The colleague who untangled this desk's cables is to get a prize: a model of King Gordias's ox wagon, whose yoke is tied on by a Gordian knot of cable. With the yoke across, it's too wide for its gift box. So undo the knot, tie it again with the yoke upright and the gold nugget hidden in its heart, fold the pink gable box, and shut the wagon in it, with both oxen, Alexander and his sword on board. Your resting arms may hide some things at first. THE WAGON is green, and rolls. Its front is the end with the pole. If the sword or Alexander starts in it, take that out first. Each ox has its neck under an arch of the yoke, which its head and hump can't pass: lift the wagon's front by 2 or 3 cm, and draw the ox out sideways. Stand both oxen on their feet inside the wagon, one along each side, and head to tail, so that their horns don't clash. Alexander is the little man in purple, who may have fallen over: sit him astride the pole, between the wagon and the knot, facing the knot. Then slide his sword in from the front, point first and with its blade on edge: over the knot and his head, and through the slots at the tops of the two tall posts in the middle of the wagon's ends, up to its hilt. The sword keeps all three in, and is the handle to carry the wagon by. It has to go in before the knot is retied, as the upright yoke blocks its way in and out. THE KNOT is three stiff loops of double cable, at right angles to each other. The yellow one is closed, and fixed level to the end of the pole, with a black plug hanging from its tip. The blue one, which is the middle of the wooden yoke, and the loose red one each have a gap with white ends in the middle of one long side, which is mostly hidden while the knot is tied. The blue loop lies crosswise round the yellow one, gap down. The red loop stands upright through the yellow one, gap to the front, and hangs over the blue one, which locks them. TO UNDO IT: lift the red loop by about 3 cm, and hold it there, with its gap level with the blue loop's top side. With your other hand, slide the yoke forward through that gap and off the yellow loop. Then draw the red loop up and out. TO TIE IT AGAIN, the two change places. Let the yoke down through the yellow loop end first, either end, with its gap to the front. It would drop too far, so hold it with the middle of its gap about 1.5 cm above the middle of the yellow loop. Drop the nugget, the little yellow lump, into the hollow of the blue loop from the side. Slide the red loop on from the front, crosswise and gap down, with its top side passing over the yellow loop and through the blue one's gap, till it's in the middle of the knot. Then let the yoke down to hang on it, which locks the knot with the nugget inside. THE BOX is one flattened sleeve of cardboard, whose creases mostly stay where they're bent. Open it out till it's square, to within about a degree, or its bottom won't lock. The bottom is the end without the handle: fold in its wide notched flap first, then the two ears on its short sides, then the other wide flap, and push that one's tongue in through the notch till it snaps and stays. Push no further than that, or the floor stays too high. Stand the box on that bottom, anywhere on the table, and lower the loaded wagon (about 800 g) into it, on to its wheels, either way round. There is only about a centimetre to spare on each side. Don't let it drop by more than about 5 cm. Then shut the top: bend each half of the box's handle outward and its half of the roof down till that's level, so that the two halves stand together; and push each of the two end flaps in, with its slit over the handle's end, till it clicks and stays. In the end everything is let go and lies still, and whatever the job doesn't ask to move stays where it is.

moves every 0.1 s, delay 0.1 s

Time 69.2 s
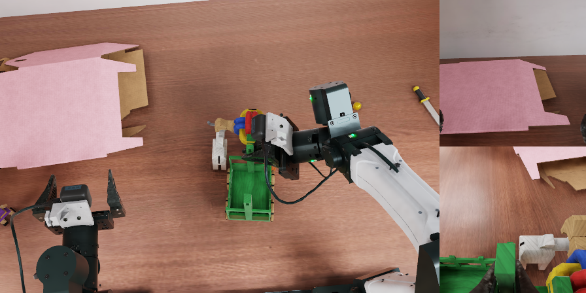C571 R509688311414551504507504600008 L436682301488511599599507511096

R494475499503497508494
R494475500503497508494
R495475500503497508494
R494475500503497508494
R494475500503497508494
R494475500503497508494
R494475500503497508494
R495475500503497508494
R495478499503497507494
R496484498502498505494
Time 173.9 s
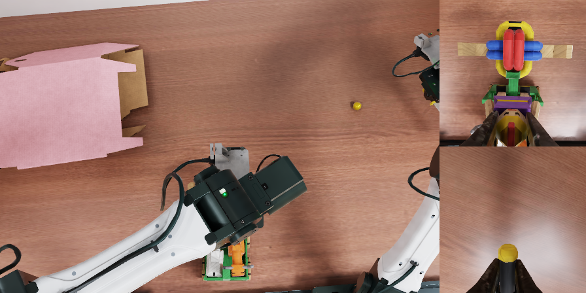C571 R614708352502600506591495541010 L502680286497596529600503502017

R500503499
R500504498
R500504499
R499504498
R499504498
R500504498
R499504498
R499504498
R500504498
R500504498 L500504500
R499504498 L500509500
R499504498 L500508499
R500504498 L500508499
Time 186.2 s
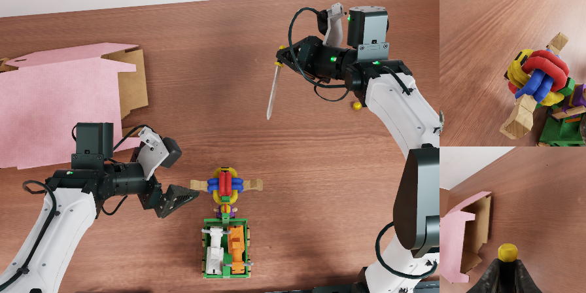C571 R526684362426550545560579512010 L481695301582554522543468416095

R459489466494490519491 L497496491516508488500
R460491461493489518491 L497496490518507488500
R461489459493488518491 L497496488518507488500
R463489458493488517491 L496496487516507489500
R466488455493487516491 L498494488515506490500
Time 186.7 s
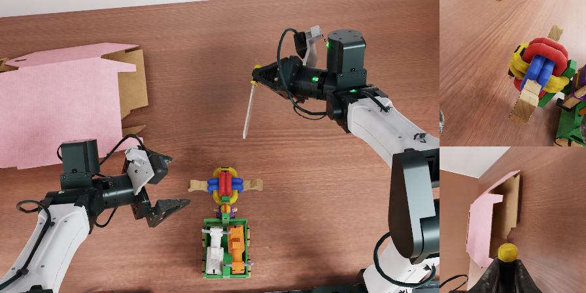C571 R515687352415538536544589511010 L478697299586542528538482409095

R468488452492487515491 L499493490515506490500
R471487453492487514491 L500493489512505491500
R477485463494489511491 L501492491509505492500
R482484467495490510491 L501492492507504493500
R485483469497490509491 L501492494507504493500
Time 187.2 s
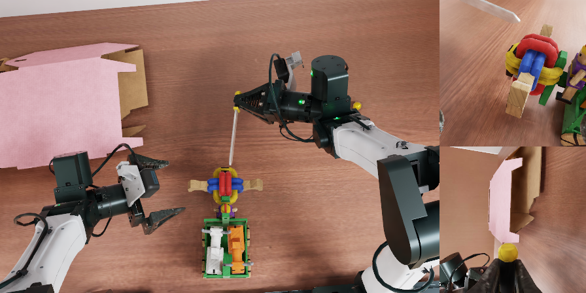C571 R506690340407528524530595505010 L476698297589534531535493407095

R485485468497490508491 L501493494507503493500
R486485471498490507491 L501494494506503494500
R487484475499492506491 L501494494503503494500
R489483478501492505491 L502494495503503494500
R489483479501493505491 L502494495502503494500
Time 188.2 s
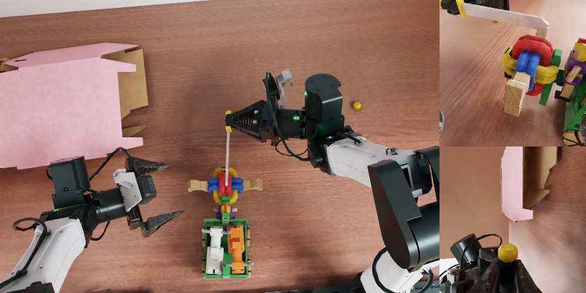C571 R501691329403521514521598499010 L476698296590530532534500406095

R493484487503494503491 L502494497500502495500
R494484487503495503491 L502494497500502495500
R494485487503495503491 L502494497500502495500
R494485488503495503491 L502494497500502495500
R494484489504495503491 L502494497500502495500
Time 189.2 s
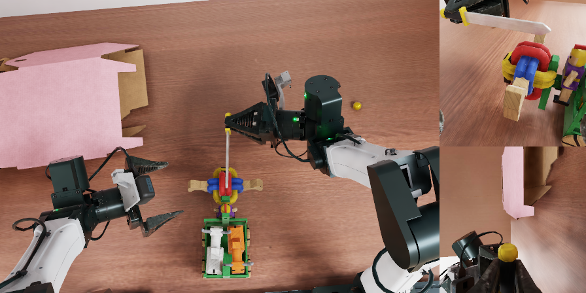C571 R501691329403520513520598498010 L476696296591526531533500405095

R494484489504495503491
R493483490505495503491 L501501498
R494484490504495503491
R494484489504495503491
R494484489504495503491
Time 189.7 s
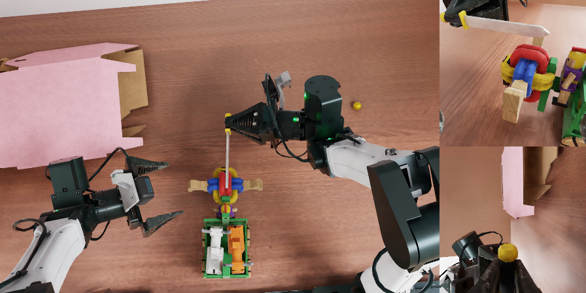C571 R501691329403520513520598498010 L476696296592525531532500405095

R493486485504495503491 L504503503499506499460
R493488480503495504491 L507505506499511499460
R493490476502495504491 L508504511503515500469
R493490475501495505491 L508500513512516500487
R493488480502495504491 L508501513516516500494
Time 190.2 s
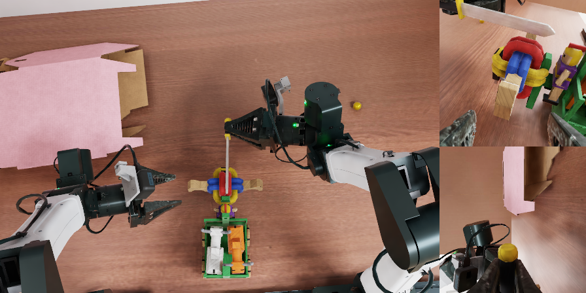C571 R501691326403518512518598499010 L477699296595526520524487404047

R494487485501496503491 L509502511516516500500
R494486488502496503491 L512501508516512500500
R494485489503496503491 L514500505516508501500
R494486489503496502491 L515498501510504500500
R494486489503496502491 L512498495
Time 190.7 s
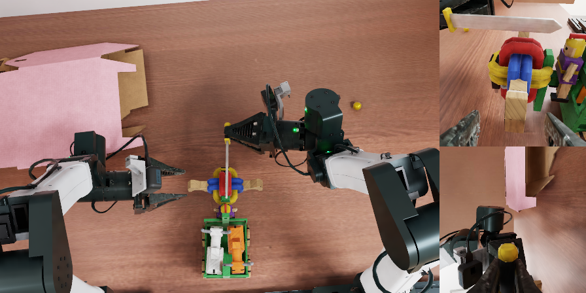C571 R501692324402517512517599498010 L481701299597524509509501400044

R494486489503496502491 L511498495496500499500
R494486489503496502491 L511499498496500499500
R494486489503496502491 L511499498495500500500
R494487489503496502491 L511500498494500500500
R495486490504496502491 L509501498494500500500
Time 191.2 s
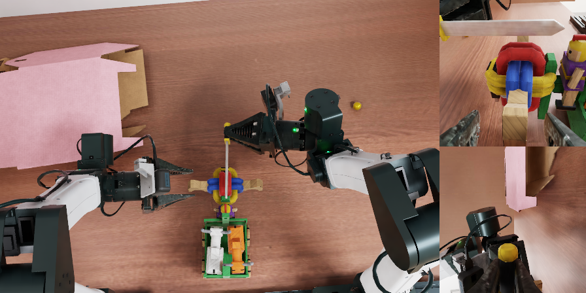C571 R500691324402517512517599498010 L484701299597523510509506401044

R496489492503496502491 L505501498494499500500
R497491493502497501491 L502501498496499501500
R497492493502497501491 L502500498
R497491493502497502491 L502499499
R497491493503497502491 L502500499
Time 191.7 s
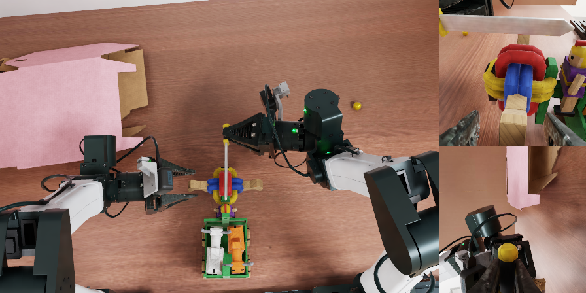C571 R500690323402517511517599498010 L485701299597523510510501401044

R497491493502497502491 L502500500
R497492493502497501491 L502500499
R497492494502497501491 L502500500
R497492494502497501491 L502500499
R496491494503497502491 L502500500
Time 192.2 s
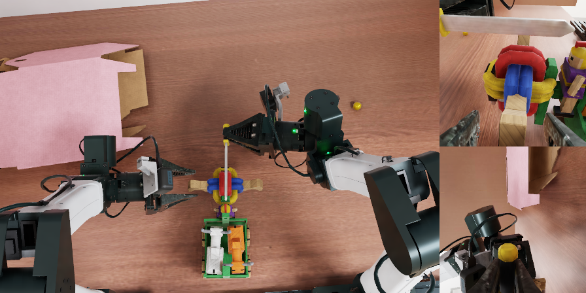C571 R500691323402517511517599498010 L485701299597523510510500401044

R496491494503497502491 L502501500
R497491494503497502491 L502501500
R497492493502497501491 L502501499
R497492493502497501491 L502501499
R497492494502497501491 L502501499
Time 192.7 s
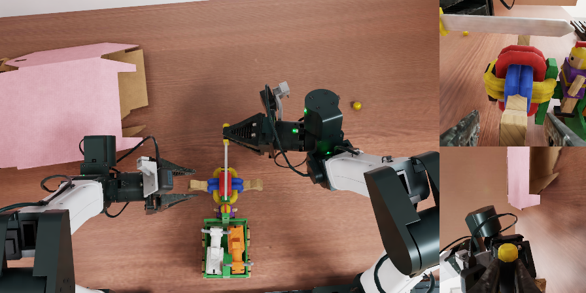C571 R500690323402517511517599498010 L485701299597522510510500401044

R497492494503497501491 L502500499
R497491494503497502491 L502500499
R497491494503497502491
R496491494503497502491 L502501500
R497492494502497501491 L502501500
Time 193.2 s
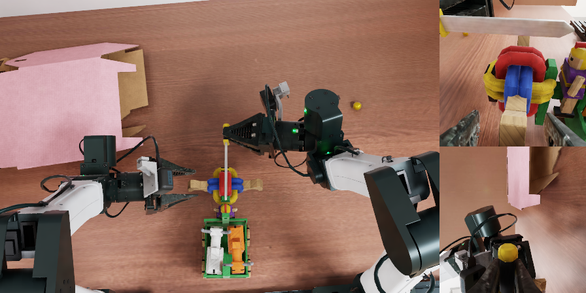C571 R500690323402517511516599499010 L486701299597523510510501401044

R497492493502497501491
R497492493502497501491
R497491494503497502491
R497491494503497502491
R495489491504495502491
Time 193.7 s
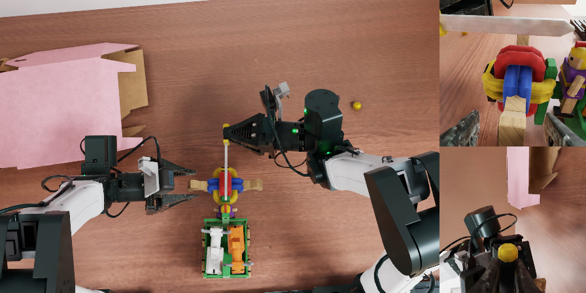C571 R500690323402517511517599498010 L486701299597523510510500401044

R494486488504494503491
R494486489504494502491
R495487490504495502491
R497491494503497501491
R498495496502498501491
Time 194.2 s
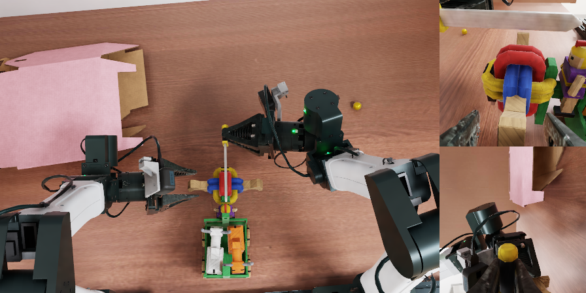C571 R500689322402516510516599499010 L486702299597524510510501401044

R499496498502499501491
R499496498
R499496498
R499497498
R499497498
R499498497
R499498497
R499498497
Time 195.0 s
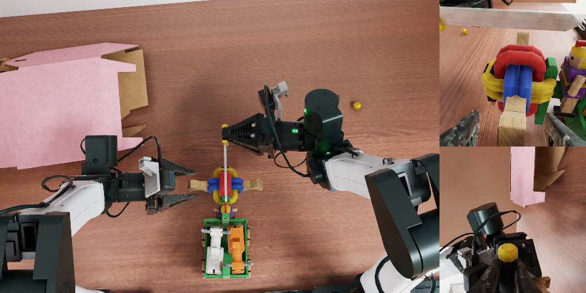C571 R500689322402515510515599500010 L486702299597524510510501401044

R499498497
R499498497
R499498497
R499498498
R499498498
R499498498
R499498498
R499498498
R499498498
R499498498
R499498498
R499498498
R499498499
R499498500
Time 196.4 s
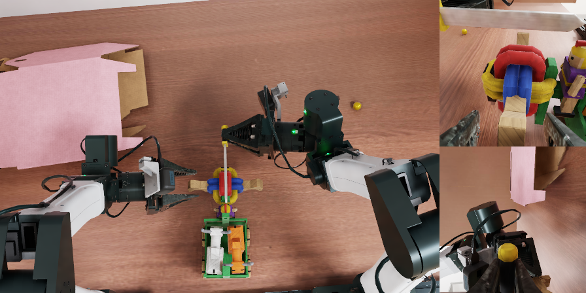C571 R499689321402515509515599501010 L486702299597524510510501401044

hold
hold
R500498499501501500491 L500500500500500500460
R501497498501503501491 L500500500500500500460
R501498495500503502491 L500500500500500500481
R502501495498504502491 L499500500499500500485
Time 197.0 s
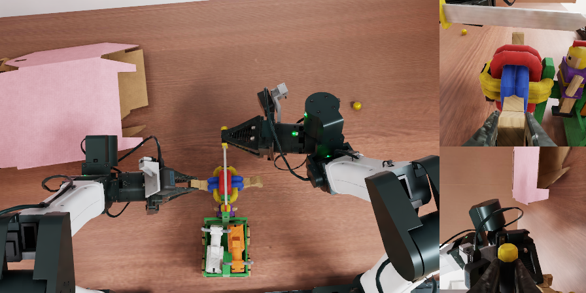C571 R499687320401513509513599504010 L486701299597524510510501400016

R501503499497503500491 L499500500500500500485
R501503502497503499491 L499500500500500500485
R501501504499503499491
R501502503499502500491
R500504501498501500491
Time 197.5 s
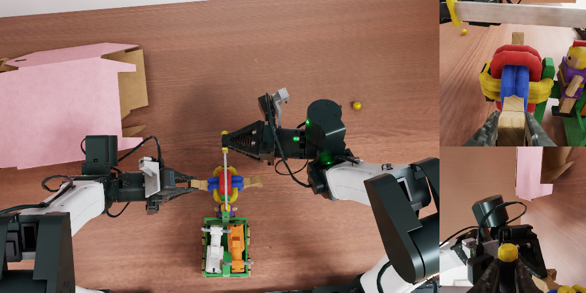C571 R499687318401512509512599502010 L486701299597524510510501400016

R500504501
R501506502497501499491
R501506502
R501505502
R501505502
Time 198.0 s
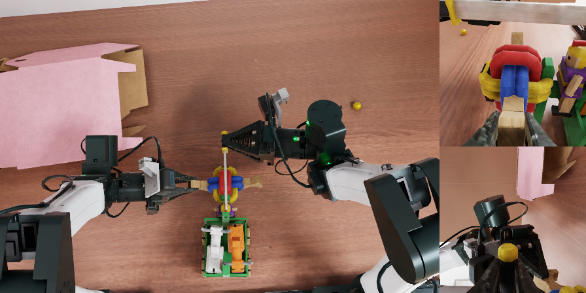C571 R499687318401511509511599502010 L486701299597524510509501400016

R501505502
R501505502
R501505502
R501505502
R501504503
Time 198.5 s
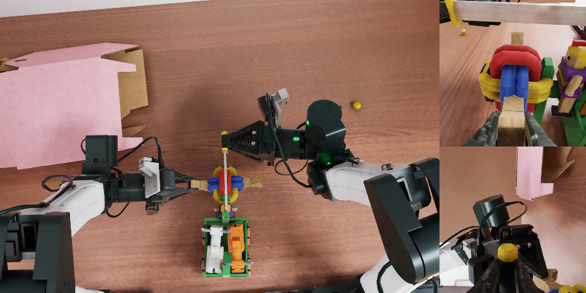C571 R499687318401512509512599501010 L486701299597524509509501400016

R500504503
R500504503
R500504502
R501504503
R501504503
R500504503
R500503503
R501504503
R500503503
R500503503
R501503503
R500504503
R500503503
R501503503
R501503503
R500503503
R500503503
R501503503
R501503503
R501503503
R500503503
R500503503
R500503503
R501504498
R500504494
R501504490499501499491
R500502488
R499498483
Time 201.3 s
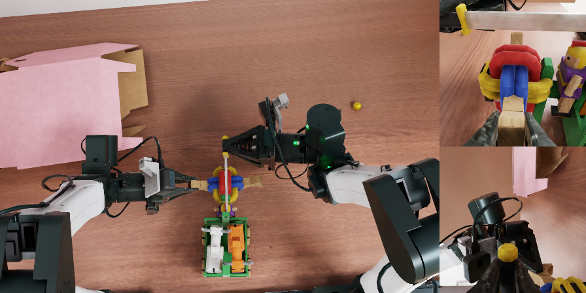C571 R500690316401513509513599497010 L486701298597524509509501400016

R499495476503499500491
R499494471503498500491
R498496468503498500491
R499496471503498500491
R500496477503499501491
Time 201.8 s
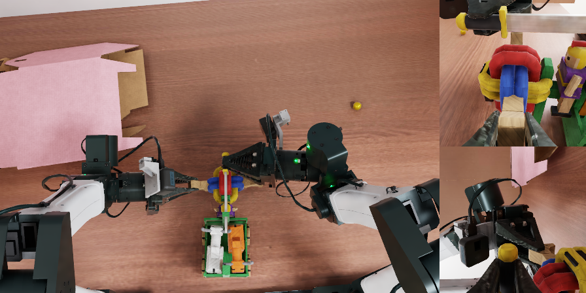C571 R500689307401514509514599497010 L486701298597524509509501400016

R500497482503500501491
R500497487
R500498488
R500497489
R500497489
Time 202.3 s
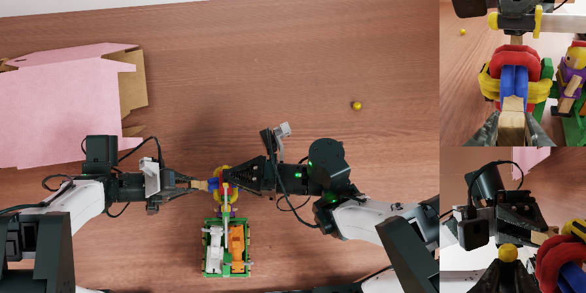C571 R500689301401514509514599498010 L486701298597524509509501400016

R500497489
R500497489
R500497490
R500498493
R500498496
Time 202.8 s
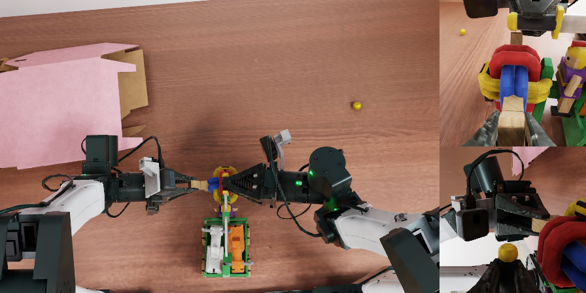C571 R500689297401514509514599498010 L486701298597524509509501400016

R500498497
R500498497
R500497497
R500498497
R500497497
R500497498
R500497498
R500498498
R500498498
R500498498
R500498498
R500497494502500500507
R500498489
R500498487
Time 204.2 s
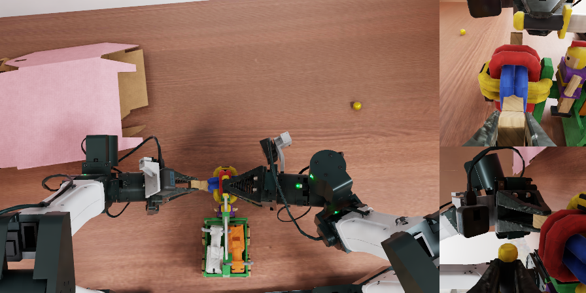C571 R500689295401514509514599499010 L486701298597524509509501400016

R500499488
R501499493
R501499494
R500500492
R500500490
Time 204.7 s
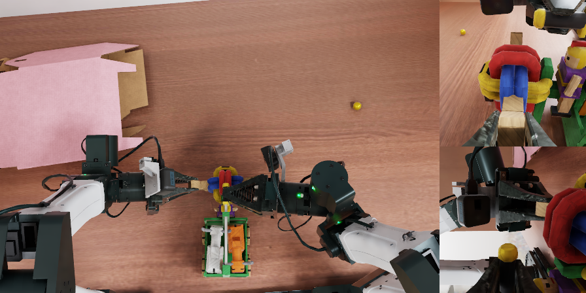C571 R500688292402514511514599501010 L486701298597524509509501400016

R500500488500499499500
R499500485
R499500483
R498501484499496500500 L499501501
R498501485498494500500 L498501502
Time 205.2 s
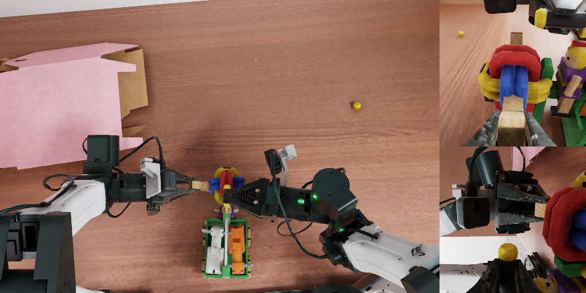C571 R500688291402515516515599501010 L487701298597523508508502400016

R498501485498493500500 L498502502
R499499490499495501500
R499500492499496501500
R499500492499496501500
R499500492499496501500
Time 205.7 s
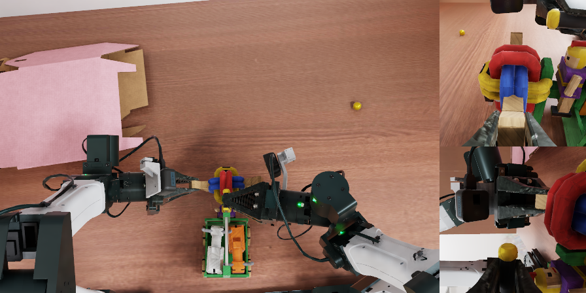C571 R500688289402515514516599501010 L487701298597524509509501400016

R499500492499496500500
R499500492499496500500
R499500492499496501500
R499500493499495501500
R499500492499495500500
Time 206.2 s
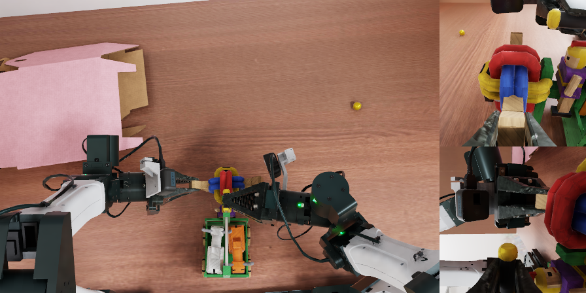C571 R500688289402515514516599501010 L487701298597524509509501400016

R499500492499495500500
R499500493499495501500
R499500489499492501508
R499500486498489500500
R499500485499489500500
R499499488500490501500
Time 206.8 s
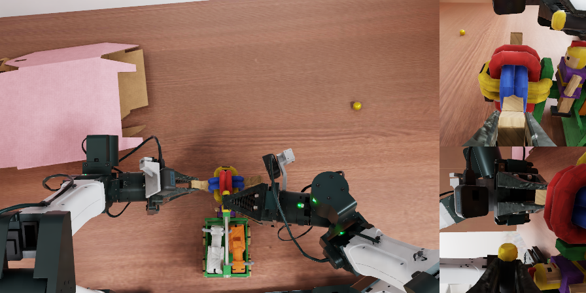C571 R500689289402516512516599500011 L486701298597524509509501400016

R499498488500491501500
R499499488500491501500
R499498488500491501500
R499499488500491501500
R499498488500491501500
R499499488500491501500
R499499488500491501500
R499499488500491501500
R499499488500491501500
R499499488500491501500
R499499488500491501500
R499499488500491501500
R499499491500493501500
R500500497500498500500
R500500500500500500500
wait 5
R500500500500500500514
R500500500500500500508
hold
